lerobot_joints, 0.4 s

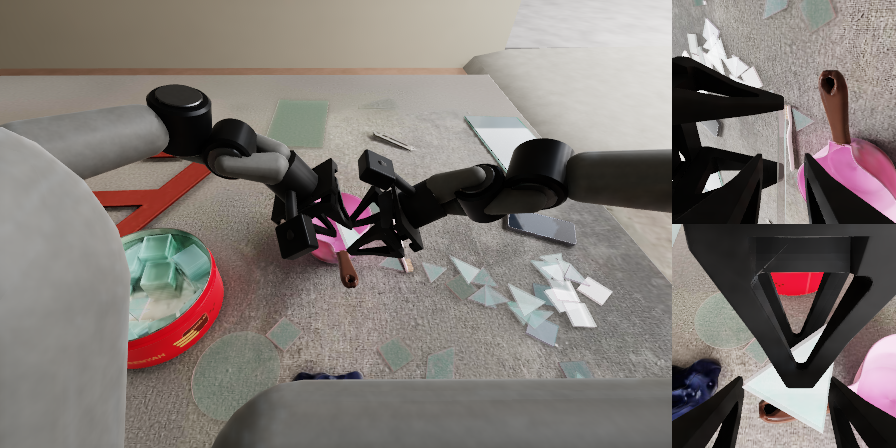R joints -61 57 -76 -119 44 10 -32, 401 28 229, 0 81 -58, 100 0 1, 53. L joints -51 63 -54 -117 -31 -48 -41, 408 51 242, 1 -58 -82, 0 82 -58, 26. Torso joints 667. Base. Camera 62 59 603, 70 -1 -72, -1 -100 0
{"right_j1.pos": -61.2, "right_j2.pos": 56.9, "right_j3.pos": -76.3, "right_j4.pos": -118.7, "right_j5.pos": 43.7, "right_j6.pos": 10.2, "right_j7.pos": -32.2, "right_grip.pos": 59, "left_j1.pos": -51.5, "left_j2.pos": 62.7, "left_j3.pos": -53.7, "left_j4.pos": -116.7, "left_j5.pos": -31.0, "left_j6.pos": -47.7, "left_j7.pos": -41.1, "left_grip.pos": 29, "t1.pos": 666.9, "forward.pos": 0.0, "left.pos": 0.0, "turn_left.pos": 0.0}

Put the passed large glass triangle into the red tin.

{"right_j1.pos": -61.2, "right_j2.pos": 56.9, "right_j3.pos": -76.3, "right_j4.pos": -118.7, "right_j5.pos": 43.7, "right_j6.pos": 10.2, "right_j7.pos": -32.2, "right_grip.pos": 53, "left_j1.pos": -51.1, "left_j2.pos": 62.5, "left_j3.pos": -53.7, "left_j4.pos": -116.7, "left_j5.pos": -31.5, "left_j6.pos": -47.6, "left_j7.pos": -40.5, "left_grip.pos": 11, "t1.pos": 666.9, "forward.pos": 0.0, "left.pos": 0.0, "turn_left.pos": 0.0}
